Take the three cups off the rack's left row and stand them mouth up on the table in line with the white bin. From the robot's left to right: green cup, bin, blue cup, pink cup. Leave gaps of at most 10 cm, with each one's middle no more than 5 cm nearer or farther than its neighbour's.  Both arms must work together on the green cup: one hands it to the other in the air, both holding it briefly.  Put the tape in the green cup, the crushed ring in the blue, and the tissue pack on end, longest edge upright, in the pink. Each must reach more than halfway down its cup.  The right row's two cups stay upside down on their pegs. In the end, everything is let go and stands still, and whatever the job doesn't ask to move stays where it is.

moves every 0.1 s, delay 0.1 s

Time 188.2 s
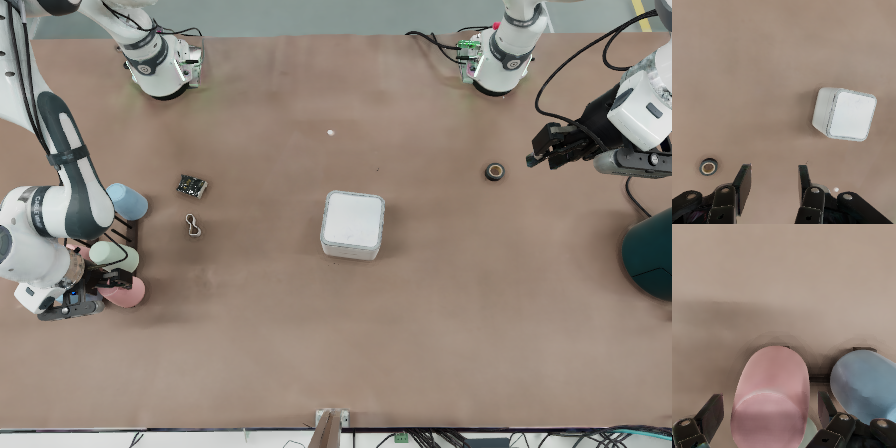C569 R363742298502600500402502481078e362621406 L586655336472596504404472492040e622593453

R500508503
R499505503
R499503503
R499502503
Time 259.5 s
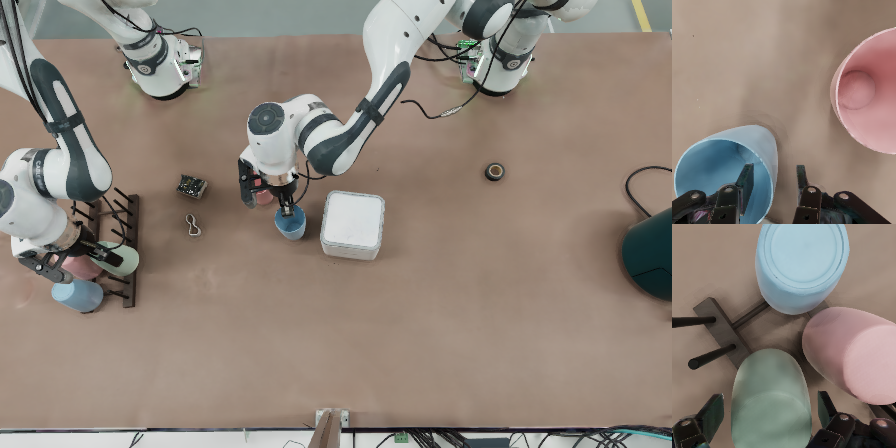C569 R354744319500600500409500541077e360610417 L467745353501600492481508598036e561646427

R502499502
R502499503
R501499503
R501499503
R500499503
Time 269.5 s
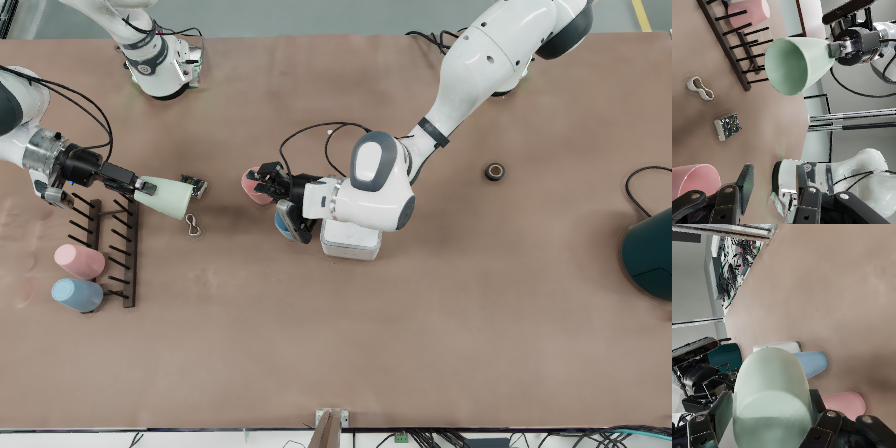C569 R404697342587544479459590517065e359593450 L452698351411530535478405524036e590636407

R534480529489501474490 L499483508515487514500
R534482527490502474490 L500486507513488512500
R532485523491502476490 L501491506509490508500
R528490519492502479490 L501494505506492506500
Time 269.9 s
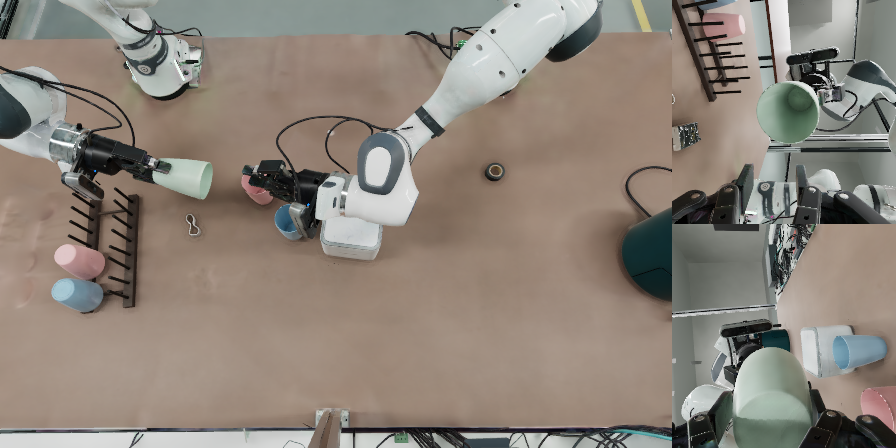C569 R415690350596517479484598507065e359594449 L450693352405511528491401507036e593635406

R524493514493502482490 L502497505504494504500
R515497508495503488490 L502499504503495502500
R512497506496503489490 L502501504502496501500
R510496505496504490490 L502501504501496501500
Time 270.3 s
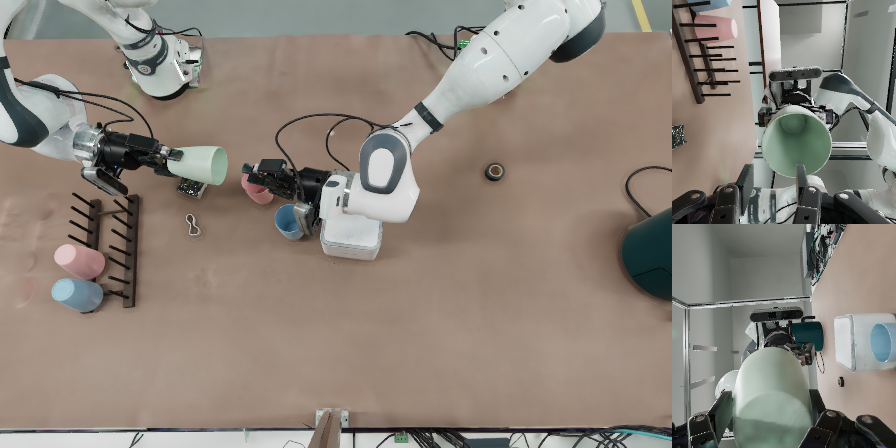C569 R423688355598499480502600502065e360595444 L450691352403506526494400502036e595635405

R510495506496504491490 L501501504501496501500
R510497506496504492490 L501501505501496501500
R510498506497504492490 L502502505
R509498506497504492490 L502502504
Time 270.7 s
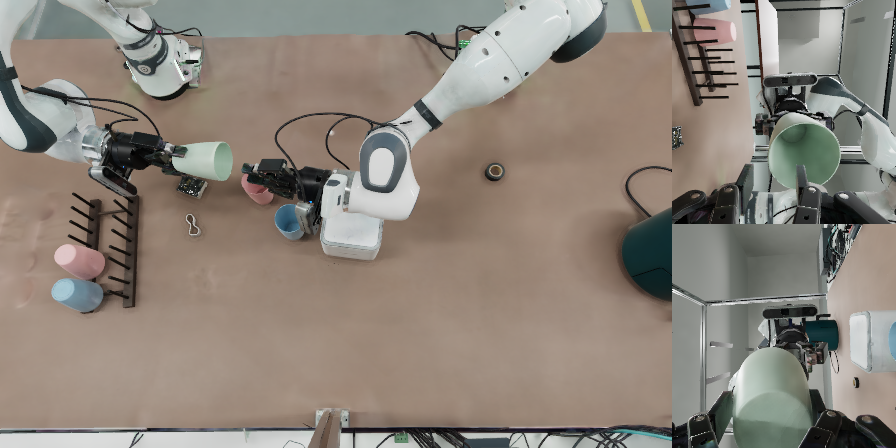C569 R425687356598491480509600499065e360596442 L450691352403505523495400501036e596634405

R509498506497504493490 L502500502
R507499505498504494490 L502498500
R505499504498504495490 L501497500
R503499502499504496490 L501497500
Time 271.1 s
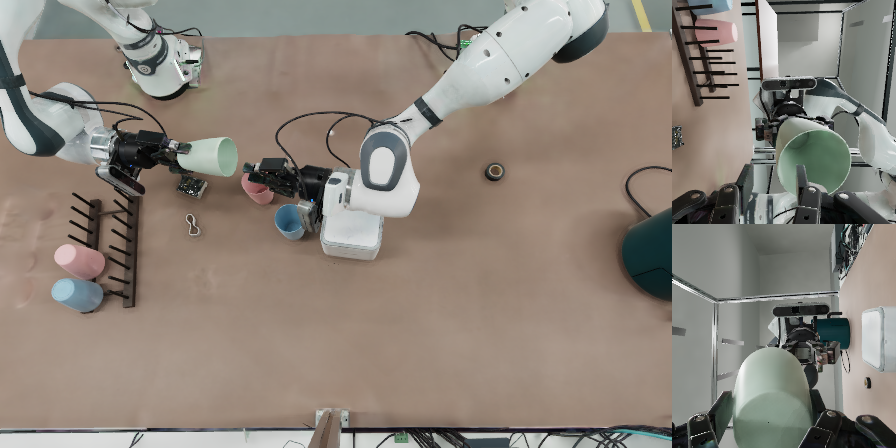C569 R428686358597486481514599498065e360597439 L450692353403504522496400500036e596634405

R501499501499504497490 L501498501
R500500501499504498490
R500499501499504498490
R500499501499504498490
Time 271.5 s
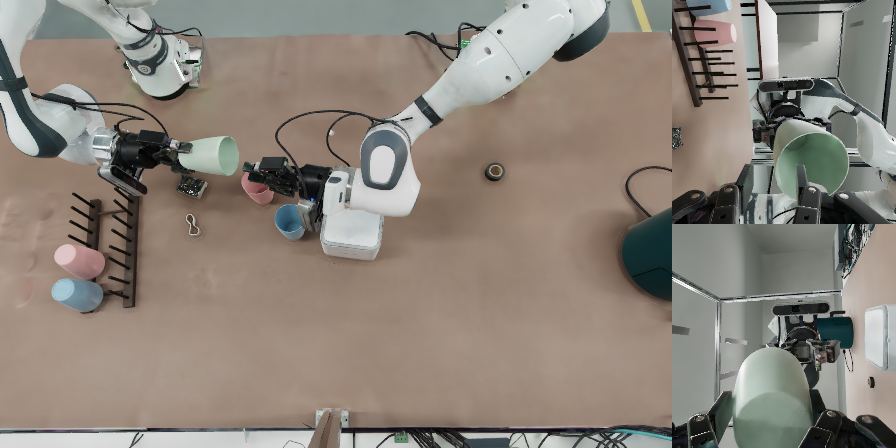C569 R428686358597484481516599498065e360597438 L450691353403504522496400501036e596633405

R500500501499504499490
R500500502
R499500502
R498499501
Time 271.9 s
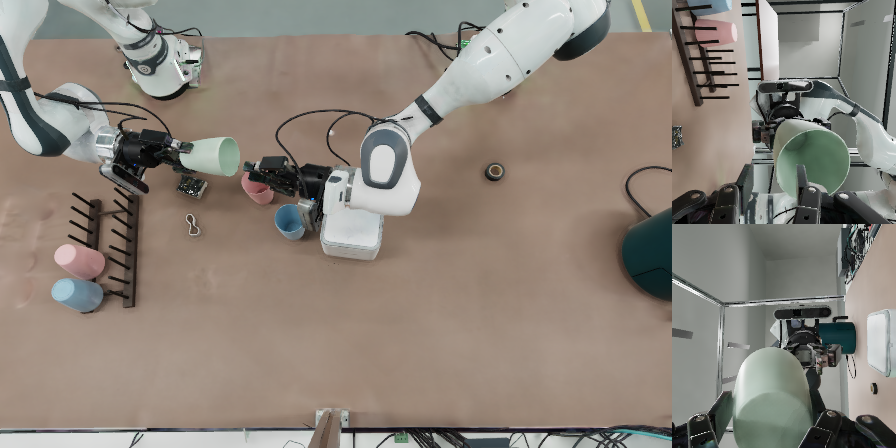C569 R429686358596483478517599496065e360597438 L451691353403505522495400501036e597633405

R498498500
R498497499
R498497500
R499497500
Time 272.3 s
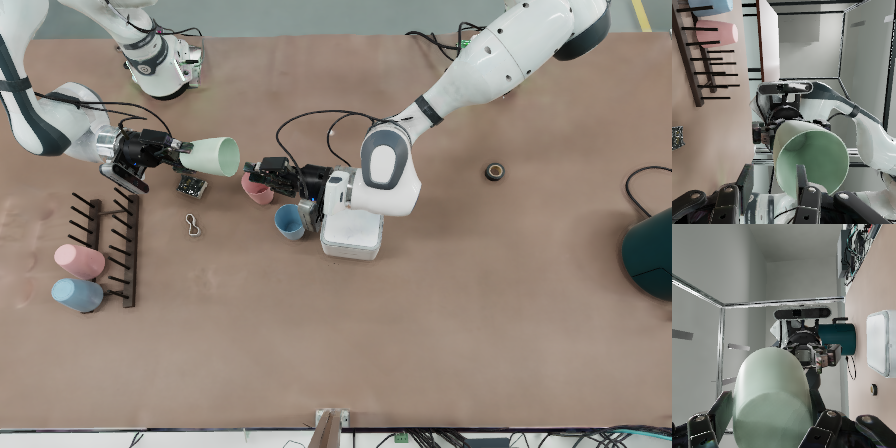C569 R429687358596483478517599496065e360597438 L451692353403505522495400501036e597633405

R500497500
R500497501
R500497501
R500498501
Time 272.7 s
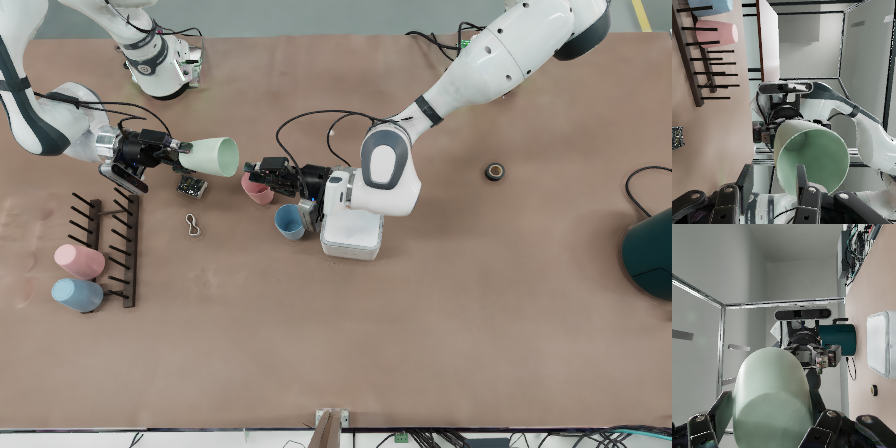C569 R428686358596483477517598496065e360597438 L451692353403505522495400501036e597633405

hold
hold
hold
hold
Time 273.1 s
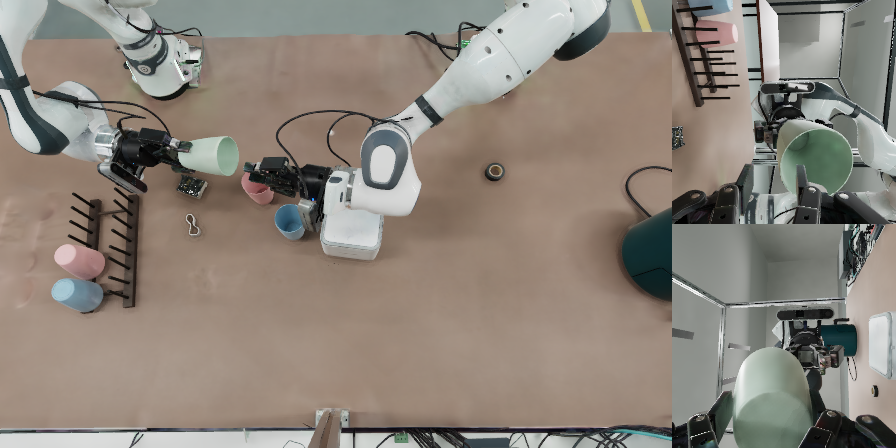C569 R428686358596483478517598495065e360597439 L451692353403505522495400501036e597633405

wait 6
L497499501
L495498503
L493497504
L493497503
L493497503
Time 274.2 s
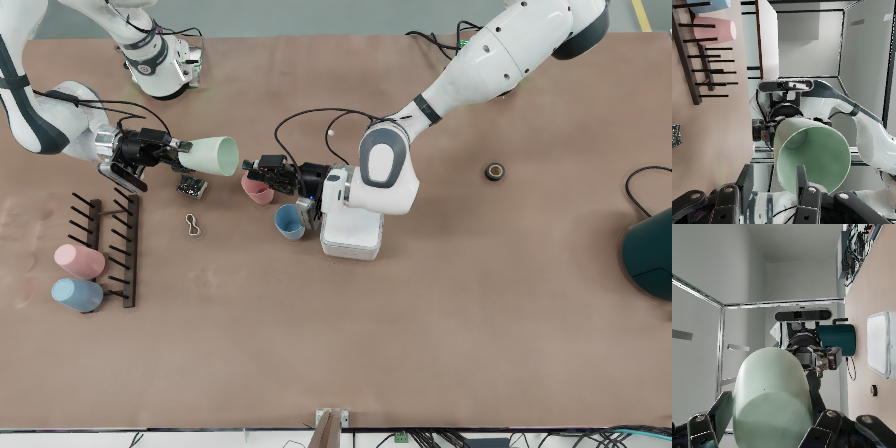C569 R428686358596483477516599496065e360597439 L449691355403505523496400501036e596633406

L492498502
L491498502
L492499500
L491500499
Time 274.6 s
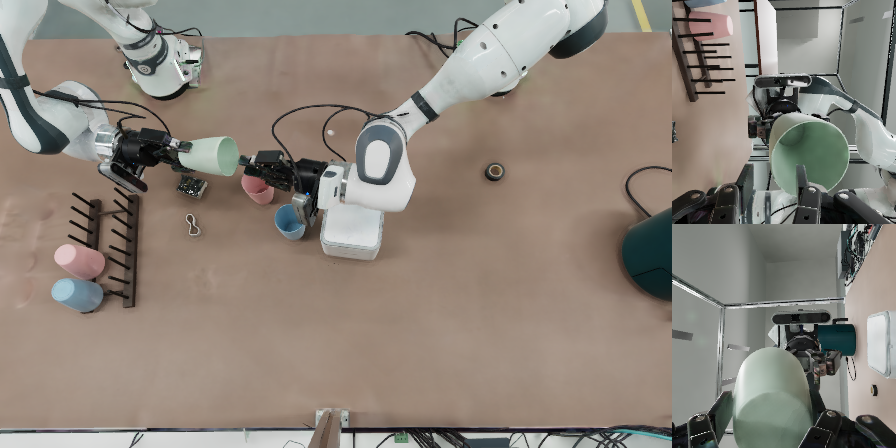C569 R428686358596483477516599496065e360597439 L448690357403504524496400501036e595633406

L490500497
L489501497
L490501496
L489502495
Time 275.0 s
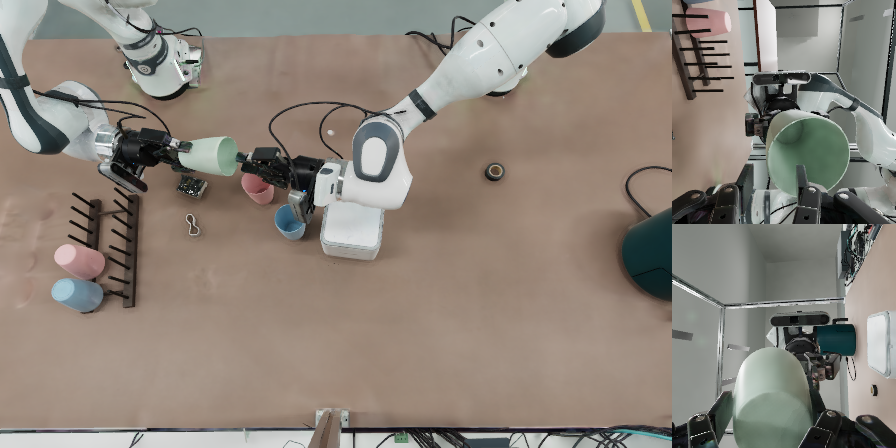C569 R428686358596483477516599496065e360597439 L446690358403504524496400501036e594633407

L488503494
L487504494
L488505493
L487506493
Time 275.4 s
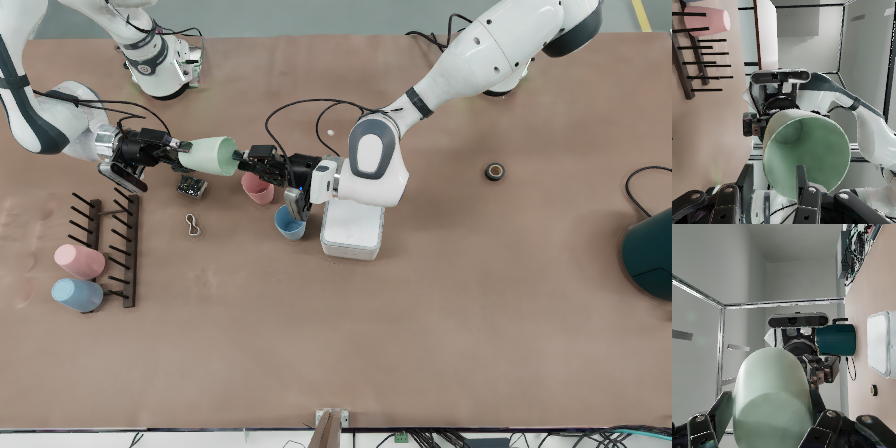C569 R428686358596483477516599496065e360597439 L445689359403505524495400501036e593633407

L486507493
L484507493
L485508492
L487508491
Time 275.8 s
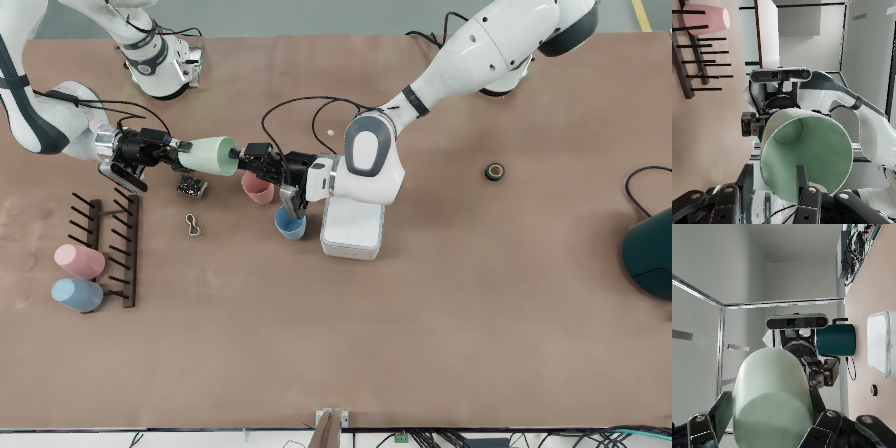C569 R428686358596483477516599496065e360597439 L443689360403506524495400502036e592633408

L490508489
L492507489
L493507488
L494506491
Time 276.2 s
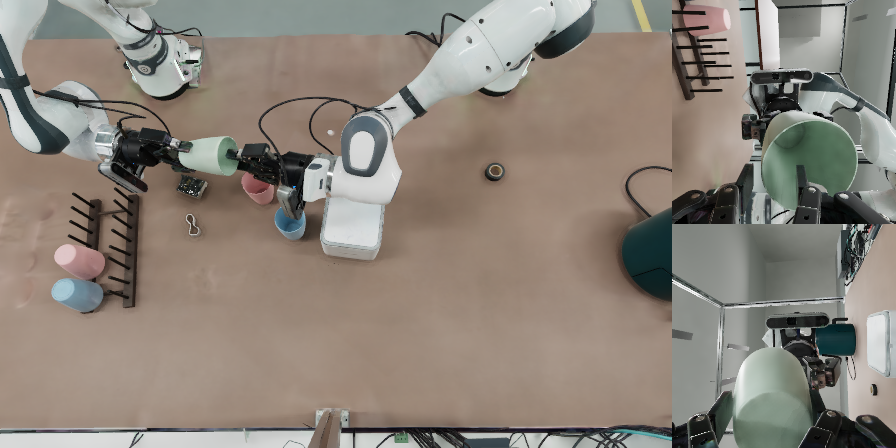C569 R428686358596483478516599496065e360597439 L441690359403506523495400502036e591634408

L495504495
L496501498
L498499500
L500498502
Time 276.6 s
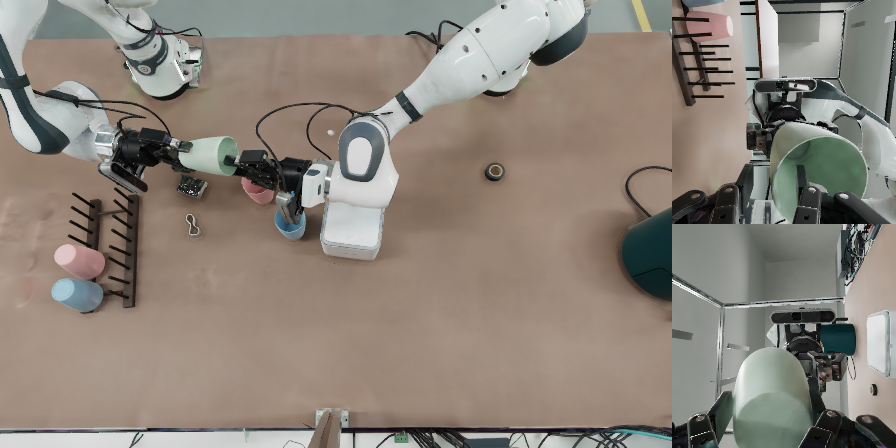C569 R428686358596483478516599496065e360597439 L440691357402504521496400500036e590637406

L502498502
L502500503
L503501502
L503501502
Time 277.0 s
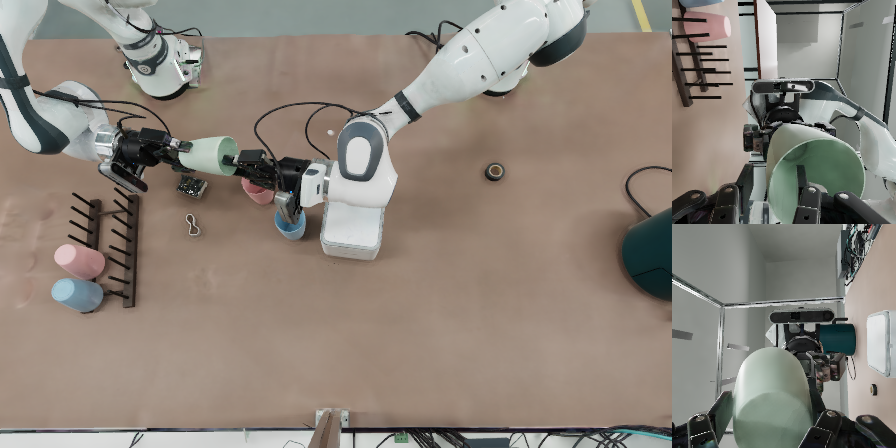C569 R428686358596483478516599496065e360597439 L439691357402504521496400500036e590637406

L503501502499501499464
L503500502499501499464
L503500501500501499464
L503499501500500499481
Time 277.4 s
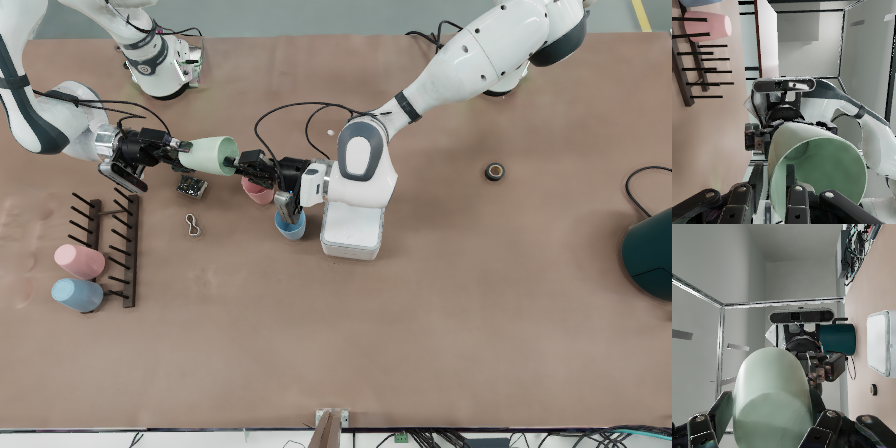C569 R428686358596483478516599496065e360597439 L439691357403505522495400501012e590637406

L502497501501500500494
L502497501501500500495
L502497501501500500495
L502497501
L502497501
L502497501
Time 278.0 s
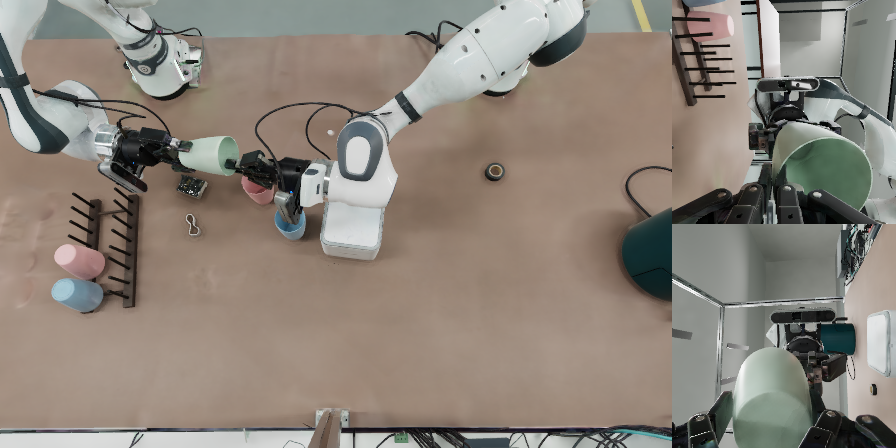C569 R429686358596483478516599496064e360597440 L439692357403506522495400501005e590637406

L502497501
L502497501
L502497501
L501497500
R498501499 L501497500
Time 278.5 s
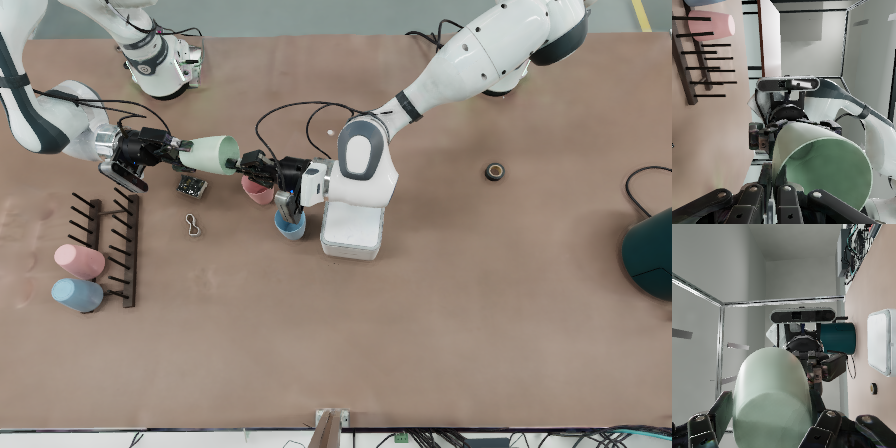C569 R429685358596483478516599496064e360597440 L440692358403506522494400501005e590637407

R498501498 L500497500
R498502498 L500498500
R498502498 L500498500
R498502498 L500498499
R497502498500501500520 L500498499
R497502498500501500520 L500498499
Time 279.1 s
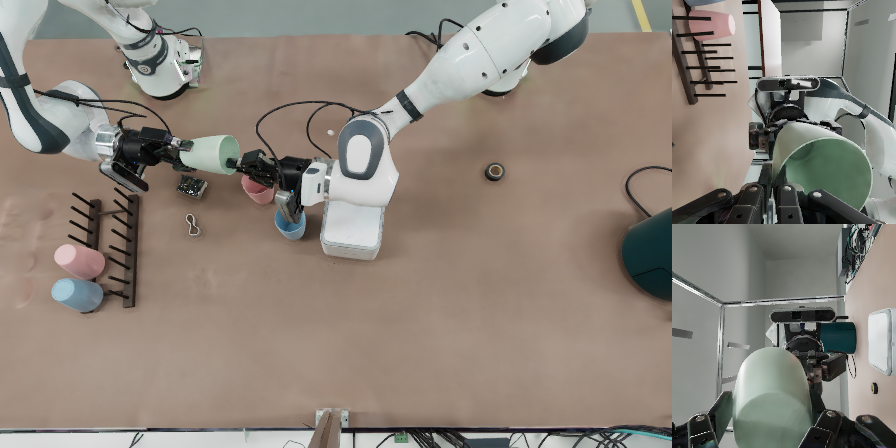C569 R429685359596483478516599496064e360597440 L440692358403506522494400501005e590636407

R496502498500501500520 L501498499
R496503499500501500516 L502498499
R489506502500499502500 L515503497499499498500
R484509506499498505500 L529507496499499495500
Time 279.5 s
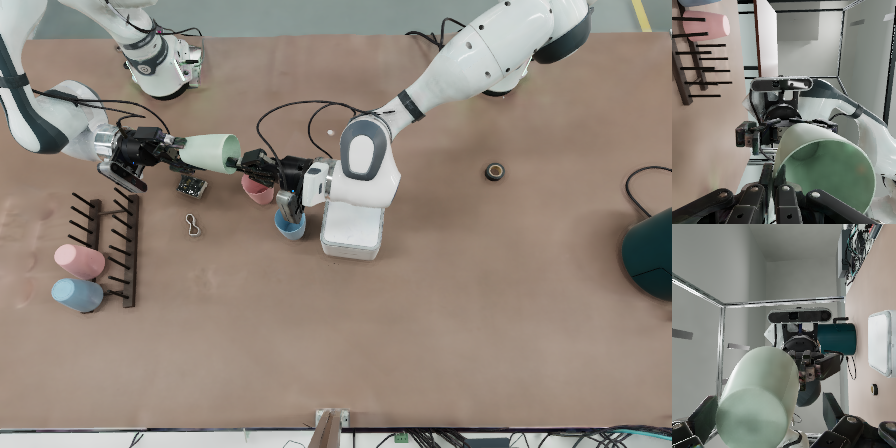C569 R428686358596483478516599496084e360597440 L441689357403505522495400500003e592635407

R479510507499498506500 L537508495499499493497
R485511504498497509500 L545511495497500489497
R493511503497496512500 L548515497496501486497
R501510503496495514500 L549519500495502483497
